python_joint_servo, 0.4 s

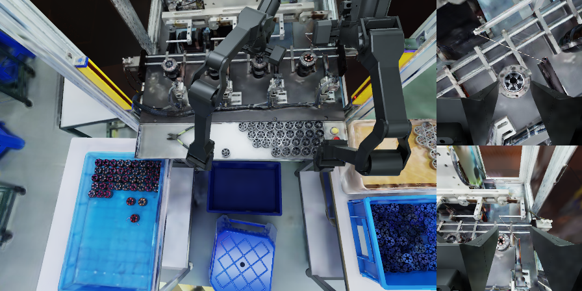R joints 0 69 73 -44 -1 0, 349 -219 416, 76 2 -64, 2 -100 -1, 44. L joints -29 112 98 -59 0 0, 382 4 263, 26 -15 -96, -50 -87 0, 44. Camera -187 64 1022, 28 11 -95, 3 -99 -11
right.servo_j([0.007, 1.205, 1.278, -0.772, -0.012, -0.005])
right.gripper.move(0.044)
left.servo_j([-0.514, 1.947, 1.708, -1.028, 0.003, 0.004])
left.gripper.move(0.044)

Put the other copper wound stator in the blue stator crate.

left.servo_j([-0.517, 1.945, 1.741, -1.057, -0.003, 0.005])
